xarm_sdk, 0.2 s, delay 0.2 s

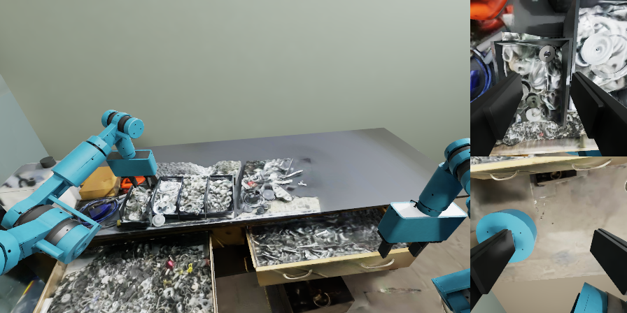R 376 -416 182, -1 -1 -100, 4 -100 1, 72. L 691 351 129, 18 1 -98, 5 -100 0, 44. Base. Camera 54 -2 707, 81 0 -58, 0 -100 0
right.set_servo_cartesian([375.9, -416.4, 181.8, 179.6, 0.7, 2.2])
right.set_gripper_position(850)
left.set_servo_cartesian([690.5, 351.1, 128.9, -179.9, -10.3, 2.7])
left.set_gripper_position(525)
base.move(0.0, 0.0, 0.0)

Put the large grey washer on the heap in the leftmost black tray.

finish()
